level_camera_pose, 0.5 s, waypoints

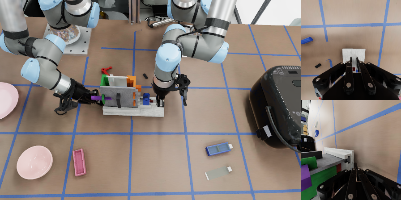R -176 803 407, 64 77 -1, -77 64 1, 0. L 88 762 402, 0 100 0, -1 0 -100, 16. Camera 823, 6 88 47, 100 -7 0
R456701352564577499423564501000 L522690351500600500499500400016

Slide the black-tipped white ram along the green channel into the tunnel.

L520690351501600500499500400000
